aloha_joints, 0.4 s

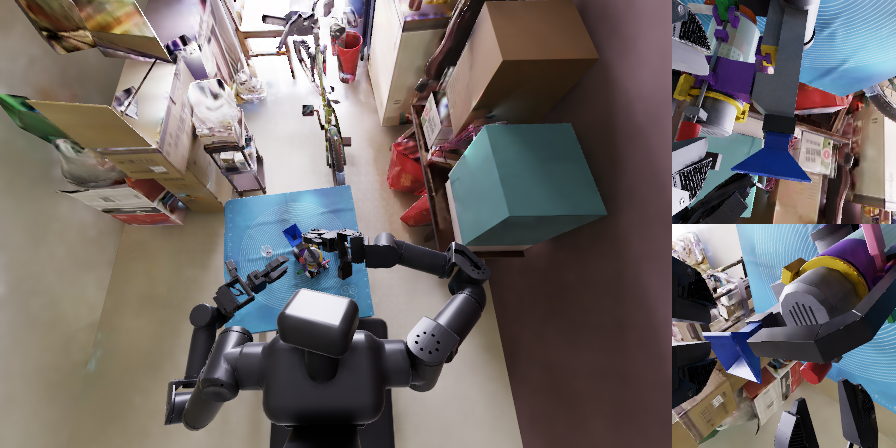R joints -61 -47 76 -122 65 -19 35, 416 73 322, 39 70 -59, -46 71 53, 16. L joints 33 30 19 -118 128 50 19, 321 162 253, 57 -74 -35, 30 -21 93, 55. Camera 74 -34 1341, 35 0 -94, -2 -100 -1
[0.575, 0.529, 0.329, -2.060, 2.236, 0.876, 0.339, 0.67, -1.063, -0.814, 1.326, -2.125, 1.131, -0.324, 0.613, 0.20]

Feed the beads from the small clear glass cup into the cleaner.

[0.557, 0.553, 0.351, -2.118, 1.991, 0.858, 0.370, 0.74, -1.063, -0.813, 1.327, -2.125, 1.132, -0.324, 0.613, 0.21]
